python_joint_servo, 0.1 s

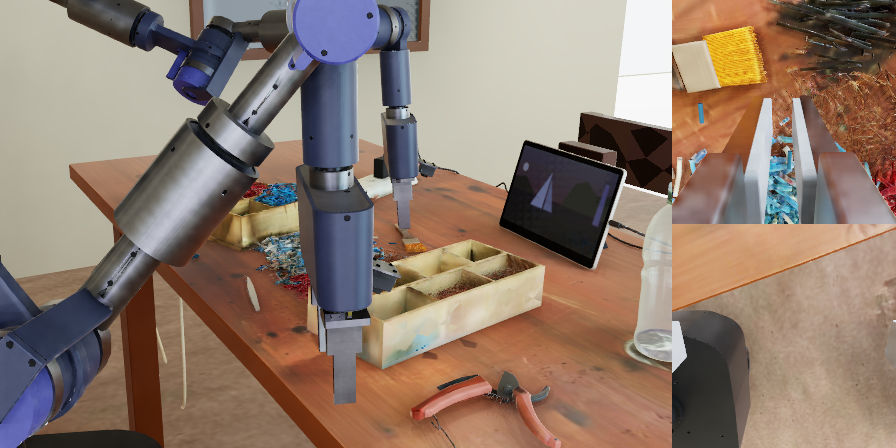R joints 119 -68 -67 -105 13 139 -4, 425 -480 111, 3 1 -100, -2 -100 -1, 90. L joints 22 95 -39 -41 -45 90 -41, 634 88 61, 7 -5 -100, -16 -99 4, 9. Camera 312 -1129 452, 16 94 -30, 99 -17 1
right.servo_j([2.081, -1.194, -1.166, -1.837, 0.228, 2.420, -0.073])
right.gripper.move(0.090)
left.servo_j([0.385, 1.650, -0.676, -0.709, -0.789, 1.564, -0.722])
left.gripper.move(0.009)

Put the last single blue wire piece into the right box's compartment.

right.servo_j([2.080, -1.198, -1.169, -1.839, 0.227, 2.419, -0.070])
left.servo_j([0.409, 1.632, -0.748, -0.700, -0.742, 1.635, -0.622])
